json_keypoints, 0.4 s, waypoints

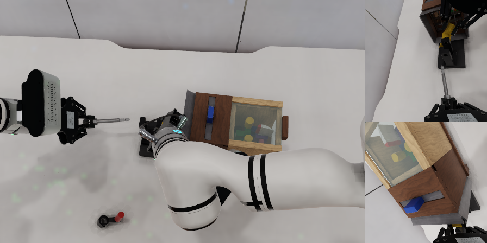R 421 102 115, 61 19 -77, -72 53 -44, 19. L 445 256 77, 38 -48 -80, -92 -8 -39, 12. Camera 94 51 776, 46 2 -89, 4 -100 0
{"right": {"points": [347.6, 79.1, 207.0, 435.0, 91.5, 123.4, 406.5, 112.2, 106.0]}, "left": {"points": [399.6, 312.7, 172.8, 429.9, 254.4, 71.1, 459.5, 256.9, 83.5]}}

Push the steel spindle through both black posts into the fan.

{"right": {"points": [348.3, 79.6, 207.1, 431.2, 95.1, 120.6, 411.7, 109.3, 108.7]}, "left": {"points": [405.8, 309.3, 175.4, 440.2, 246.5, 78.7, 457.9, 245.0, 88.0]}}
